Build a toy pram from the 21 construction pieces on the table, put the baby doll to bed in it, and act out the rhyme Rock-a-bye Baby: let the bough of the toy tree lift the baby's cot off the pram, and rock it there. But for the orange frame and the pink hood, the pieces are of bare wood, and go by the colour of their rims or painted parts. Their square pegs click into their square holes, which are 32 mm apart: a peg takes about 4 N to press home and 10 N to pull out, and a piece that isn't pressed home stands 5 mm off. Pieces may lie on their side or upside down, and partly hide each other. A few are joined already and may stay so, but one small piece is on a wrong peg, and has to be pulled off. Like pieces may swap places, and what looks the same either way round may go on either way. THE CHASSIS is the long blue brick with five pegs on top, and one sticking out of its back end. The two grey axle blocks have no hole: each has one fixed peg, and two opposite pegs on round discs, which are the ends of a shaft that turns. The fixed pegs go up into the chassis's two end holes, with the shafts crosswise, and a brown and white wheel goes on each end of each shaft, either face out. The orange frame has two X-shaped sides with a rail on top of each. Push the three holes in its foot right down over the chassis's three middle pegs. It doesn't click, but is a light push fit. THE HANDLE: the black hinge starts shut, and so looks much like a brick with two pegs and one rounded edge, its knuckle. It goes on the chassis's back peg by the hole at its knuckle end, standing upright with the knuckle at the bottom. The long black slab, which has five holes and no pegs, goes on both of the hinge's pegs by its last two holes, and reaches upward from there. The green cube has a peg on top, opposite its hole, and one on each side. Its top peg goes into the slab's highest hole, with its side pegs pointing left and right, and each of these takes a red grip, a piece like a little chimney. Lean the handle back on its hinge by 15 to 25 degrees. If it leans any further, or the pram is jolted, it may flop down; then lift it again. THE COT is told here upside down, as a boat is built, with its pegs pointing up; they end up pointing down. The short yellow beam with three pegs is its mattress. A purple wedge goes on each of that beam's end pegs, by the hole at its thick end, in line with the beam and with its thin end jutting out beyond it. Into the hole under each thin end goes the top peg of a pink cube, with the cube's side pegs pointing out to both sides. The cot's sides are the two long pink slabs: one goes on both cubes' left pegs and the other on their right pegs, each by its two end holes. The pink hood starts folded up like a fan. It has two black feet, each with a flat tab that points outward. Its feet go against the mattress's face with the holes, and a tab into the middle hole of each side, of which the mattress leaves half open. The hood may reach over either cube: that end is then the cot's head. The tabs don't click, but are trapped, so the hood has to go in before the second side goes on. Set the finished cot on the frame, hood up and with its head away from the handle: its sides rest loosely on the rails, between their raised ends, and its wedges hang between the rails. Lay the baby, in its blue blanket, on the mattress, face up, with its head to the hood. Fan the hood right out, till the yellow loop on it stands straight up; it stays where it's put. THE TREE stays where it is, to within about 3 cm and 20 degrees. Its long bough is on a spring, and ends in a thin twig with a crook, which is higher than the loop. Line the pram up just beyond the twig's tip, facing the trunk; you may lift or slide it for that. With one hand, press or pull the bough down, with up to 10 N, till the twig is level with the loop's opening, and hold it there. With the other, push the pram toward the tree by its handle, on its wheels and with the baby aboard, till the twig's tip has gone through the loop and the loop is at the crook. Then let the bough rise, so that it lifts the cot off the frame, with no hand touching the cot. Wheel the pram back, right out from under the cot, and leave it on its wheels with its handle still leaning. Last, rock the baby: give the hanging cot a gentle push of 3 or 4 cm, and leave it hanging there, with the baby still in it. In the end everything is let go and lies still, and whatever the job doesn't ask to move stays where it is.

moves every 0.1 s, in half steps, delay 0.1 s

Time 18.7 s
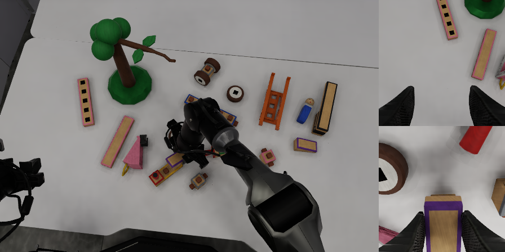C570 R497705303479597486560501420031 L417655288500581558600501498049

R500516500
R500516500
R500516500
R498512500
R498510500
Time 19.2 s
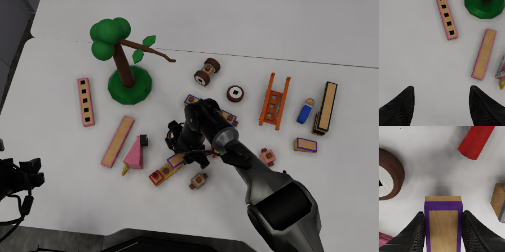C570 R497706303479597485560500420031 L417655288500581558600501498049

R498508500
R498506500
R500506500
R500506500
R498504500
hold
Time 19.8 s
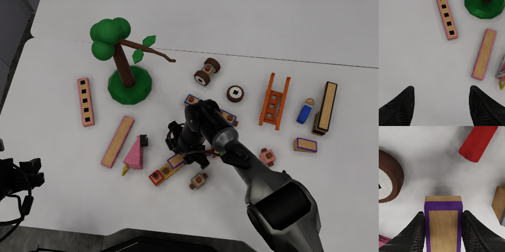C570 R497707303479597485561501420031 L417655288500581558600501498049

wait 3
R500502500
R500504500
R500506502
R500508502502498500490
R500510502
R500514500500500502490
R502518498498500500490
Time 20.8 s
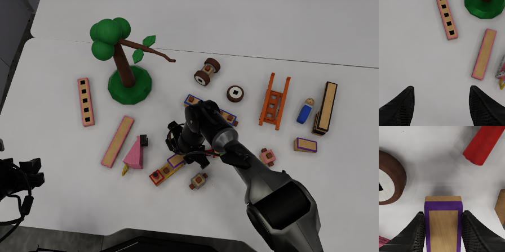C570 R497708304479597486561502421031 L417655288500581558600501498049

R503520495
R507524495497500496490
R509532492495500495490
R511534492495500495490
R513540490493500493490
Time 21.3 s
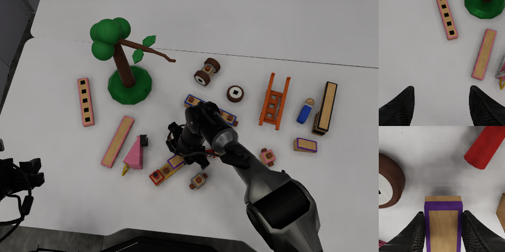C570 R497710304479597486562502421031 L417655288500581558600501498049

R514542488493500493490
R516548487493500493490
R518554485491500491490
R518558483491500491490
R520564483490500489490
R523570480488498488490
R525576478488498486490
R526584476488498486490
R526582476488498486490
R524580476491498481490
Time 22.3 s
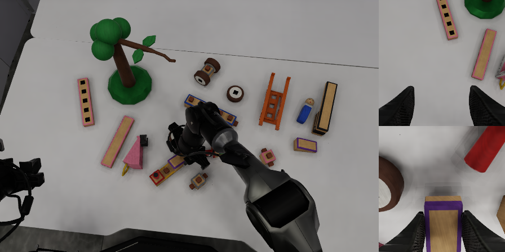C570 R497710304479597486562502421031 L417655288500581558600501498050

R522578474495498479490
R524580476494498487490
R529580479495500495490
R527580481486500498490
R525582480477500496490
R523580478477498485490
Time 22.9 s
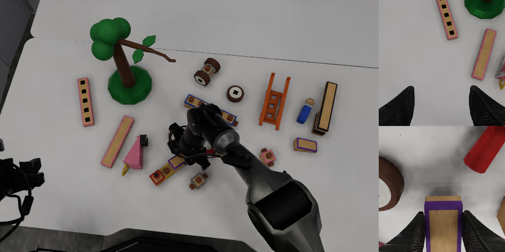C570 R498710304477596487561504421031 L417655288500581558600501498050

R520580474480498475490
R522580474488498478490
R526580476495500485490
R525572480496500488490
R520564483496500490490
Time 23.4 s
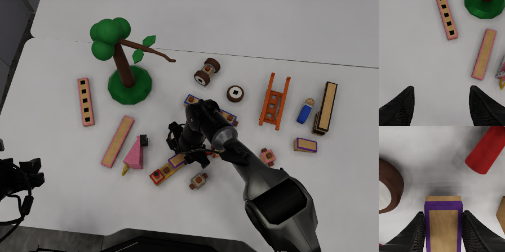C570 R497711304479596484562501421031 L417655288500581558600501498050

R516558483494500491490
R514550486494500491490
R512544488495500493490
R508538489497502492490
R508534489497502494490
R507528491
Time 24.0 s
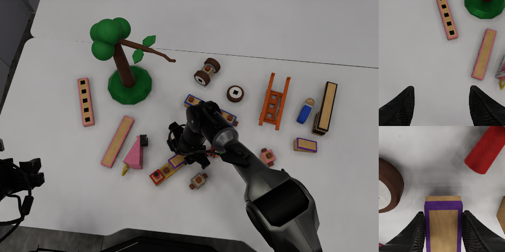C570 R497711304478596485562502421031 L417655288500581558600501498050

R503520491497500496490
R501514494500500498490
R501514494
R501516494
R501516494
R501516494
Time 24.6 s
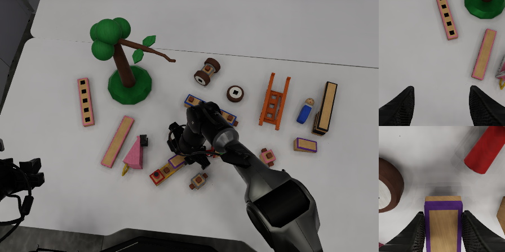C570 R498711304478597486561502421031 L417655288500581558600501498050

R501516494
R501516494
R501516494
R501516494
R501516494
R503494493
R503472493
R517444481
R528416471500502498490
R546396446500504498490
R561392427500506498490
R586408419498508498490
R602424419498510500490
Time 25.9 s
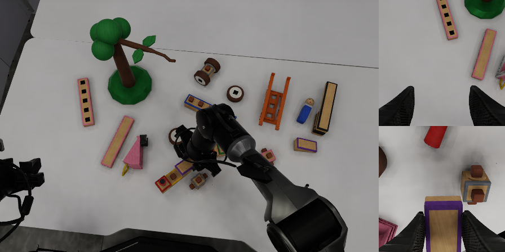C570 R505695295479597487561502421031 L417655288500581558600501498050

R620454430500514500490
R629478443500516500490
R633504460502518500490
R637522470504518501490
R633532469504518501490
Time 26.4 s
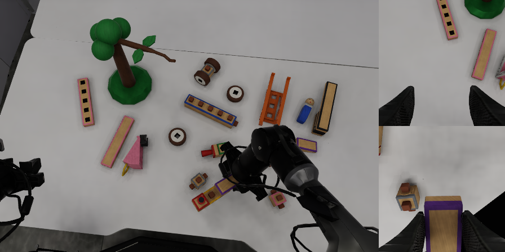C570 R530689282478597487552500415031 L417655288500581558600501498050

R626536466504518499490
R606534465504516499490
R590532465504514499490
R563534476504508499490
R544536485
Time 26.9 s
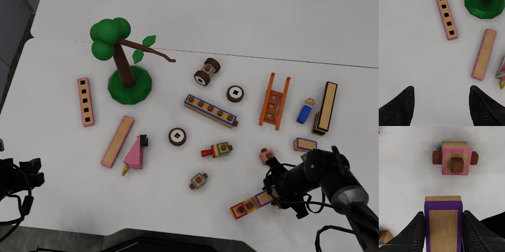C570 R554697274478597491541501409031 L417655288500581558600501498050

R524524496
R510512500
R502504502
hold
hold
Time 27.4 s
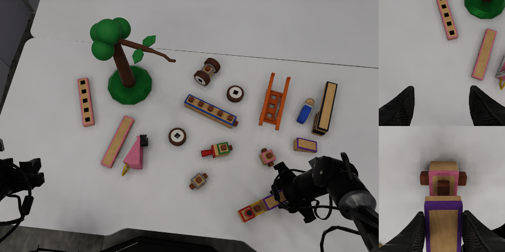C570 R558700273478597493541502409031 L417655288500581558600501498050

hold
R502506500498504502490
R504512501
R502510502
R504512501
R504512501498502500490
R504510501
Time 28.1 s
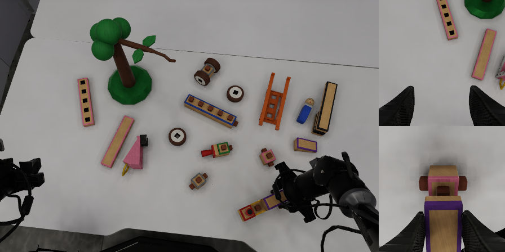C570 R559702274477597492539502408031 L417655288500581558600501498050

R507510503
R509508505
R507506505
R503502504
hold
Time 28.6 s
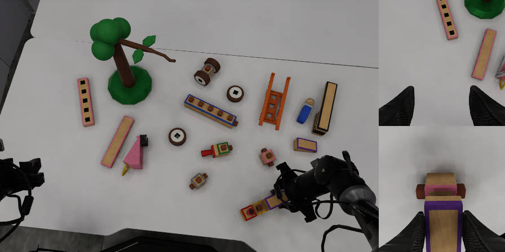C570 R560704274477597491539501408031 L417655288500581558600501498050

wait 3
R500496502
R502494502
R496494503500498498490
R490494504497496494490
R490494504497496494490
R496498503
R506502499
R506502497
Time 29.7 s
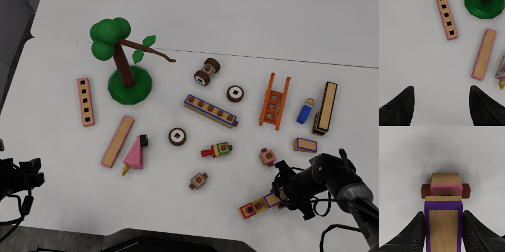C570 R560704275479597492539501408031 L417655288500581558600501498050

R504500497
hold
hold
hold
hold
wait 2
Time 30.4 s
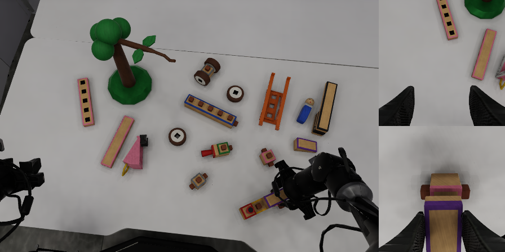C570 R560704275479597491540500408031 L417655288500581558600501498050

hold
hold
hold
R498490498
R500480500
R495480497
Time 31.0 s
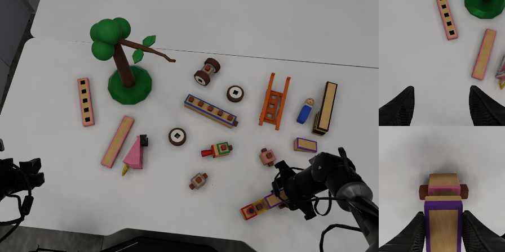C570 R560704274480597489541499409031 L417655288500581558600501498050

R489482496
R489494498
R491504497
R491508497
R498508502
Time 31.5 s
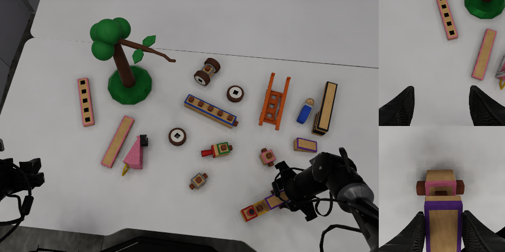C570 R560703274480597489541498409031 L417655288500581558600501498050

R503510506502504502490
R503508506
R501504504
R501502504
R499502504
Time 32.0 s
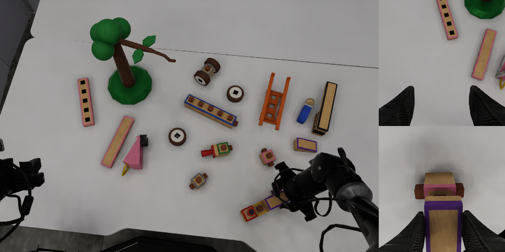C570 R560704274480597488540497409031 L417655288500581558600501498050

R499502504
R499500504
R498492502
R500482502502500500490
R494482501
R488482502504498501490
R488492502
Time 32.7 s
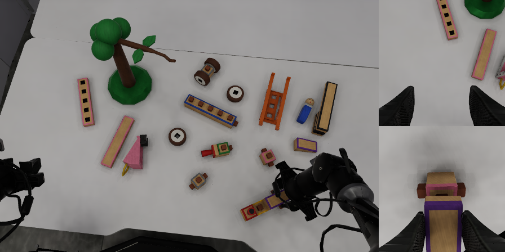C570 R560703274480597490540499408031 L417655288500581558600501498050

R492502499
R492506499
R498508502
R503508504
R502506502
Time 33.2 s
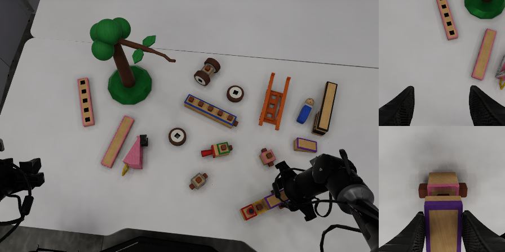C570 R560704274480597491540500408031 L417655288500581558600501498050

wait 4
R498502500
R498504500502500498490
R498506498
R497508496
R498510498
R498508498
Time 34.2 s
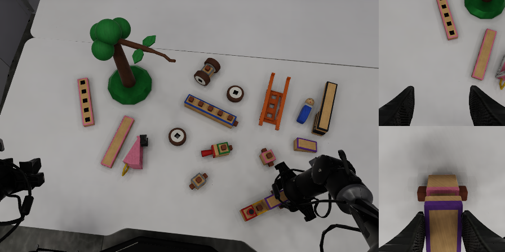C570 R560705274480598492541501409031 L417655288500581558600501498050

R499512496
R501518494
R500520490
R498524488494498499490
R500526486492498499490
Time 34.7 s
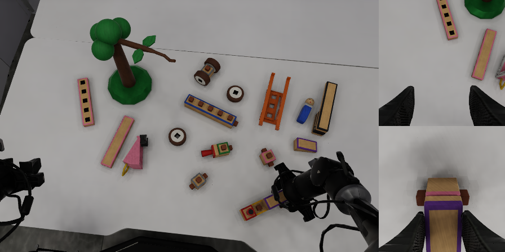C570 R561707274480598493541501409031 L417655288500581558600501498050

R500526486492498499490
R501530482491498497490
R502536477489498498490
R500536478493498493490
R499534480496496488490
R501532484499498496490
R503532483501500504490
R505534483493500507490
R503534483485498508490
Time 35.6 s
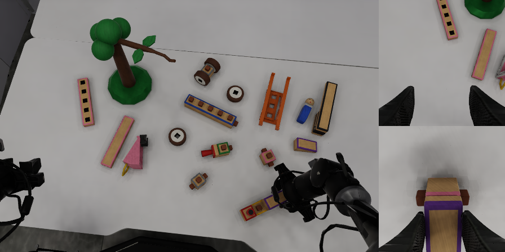C570 R561707274480598494541503409031 L417655288500581558600501498050

R500532486483498497490
R497532482482496487490
R499532482488498490490
R501530480497500494490
R501524484
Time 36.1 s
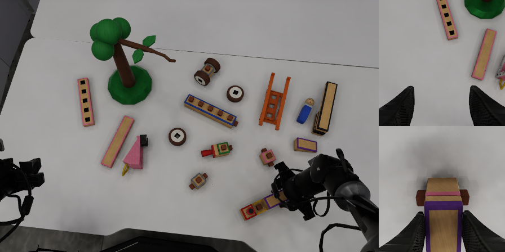C570 R561707275480597490540499409031 L417655288500581558600501498050

R498518490500500498490
R497514494500498498490
R497508496502500500490
R497506496
R497510494
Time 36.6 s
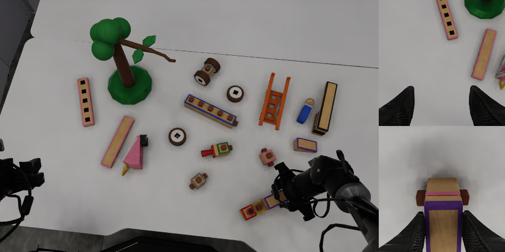C570 R561707275480598492540501409031 L417655288500581558600501498050

R497510492
R497510494
R497510494
R497510494
R497510494
R497510494
R497510492
R497488494500498498490
R499466494500496498490
R506456497509484492490
R512450502516470487490
R522456511529454477490
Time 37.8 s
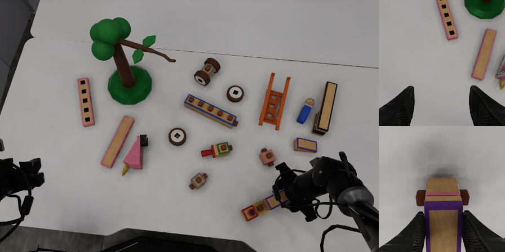C570 R561703274482598494543503410031 L417655288500581558600501498050

R527462514534442472490
R527464520540434469490
R524462526542430469490
R519458531541430467490
R515456532541430467490
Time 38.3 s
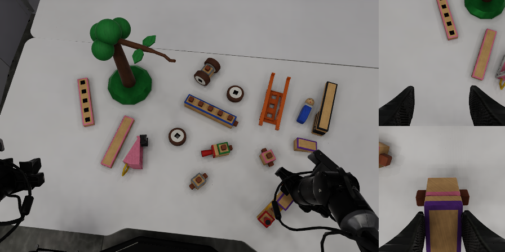C570 R566696277497599513575510435031 L417655288500581558600501498050

R510452535541430465490
R504450536541430465490
R496446535541428463490
R492442536541428463490
R484440537541430463490
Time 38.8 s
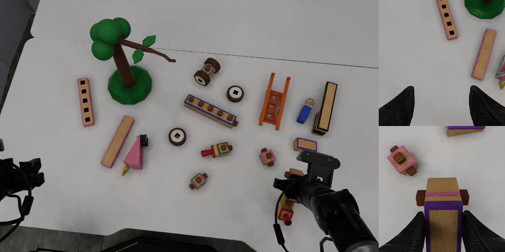C570 R568689282507592538598502478031 L417655288500581558600501498050

R478438538541430463490
R470438537541430463490
R465436536540428461490
R457436535540428459490
R453436534540430459490
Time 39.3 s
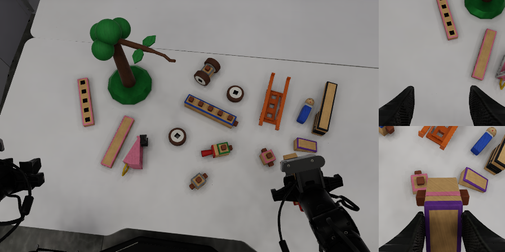C570 R564679288504578562595477522031 L417655288500581558600501498050

R445438533538430459490
R438440530538430459490
R432442529536428458490
R426444530536428458490
R422450529536428458490 L530502507498504488493
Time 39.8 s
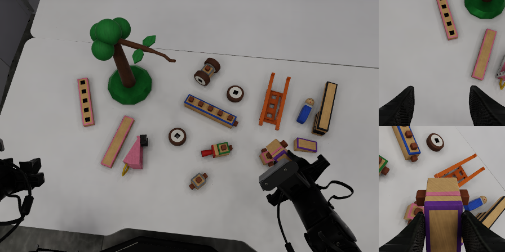C570 R555671293491564576566446552031 L417655288500581558600501498050

R416452530536428458490 L557504515496510476493
R409458529534428458490 L587506525492512465495
R405460527534428458490 L604506528491514457500
R402468522532428460490 L622500531488512449500
R400474520532426462490 L633496531487510443500
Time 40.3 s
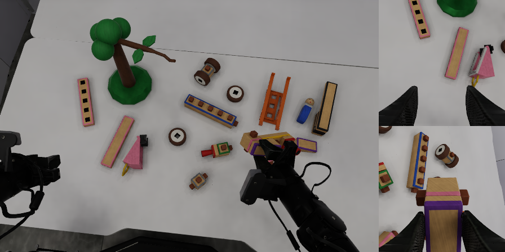C570 R540666298471555579518423561031 L429657291519582554598484491043

R399482514530426463490 L646494529480508440500
R398488508530426463490 L654492528476508441500
R399496502531424465490 L657494532471508448500
R398502498531424467490 L656496536468508454500
R403508491530424471490 L648508541471512470500
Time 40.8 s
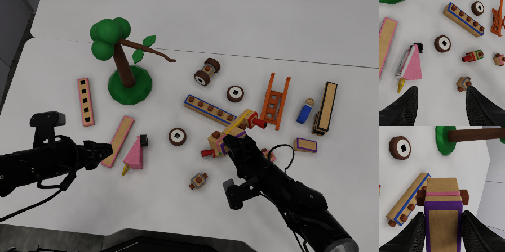C570 R522668301449553568469415543031 L458658296552577538585448489043

R406514485528426471490 L641520544475514482500
R418516479524430476490 L622528541480516491500
R425516476523436480490 L609536537485516496500
R437514476520442485490 L585538527490512500500
R444512477518448487490 L566536518494508499500
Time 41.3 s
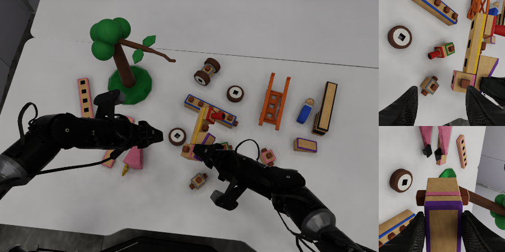C570 R507674298432556547441420510031 L483665304561577519579440490043

R452510477517454489490 L540520510
R458508476515460492490 L523506506
R469500485511472494490 L513498504
R478492491508484499490 L511496504
R485486496504492501490 L511496502
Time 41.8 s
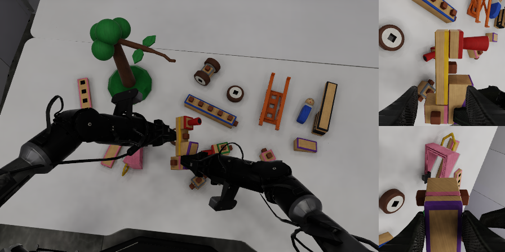C570 R501679294426559533435425488031 L489669305561578516579440490043

R488486498502496502490 L508496501
R488486498 L504498501
R488486500
R492488499
R496490501
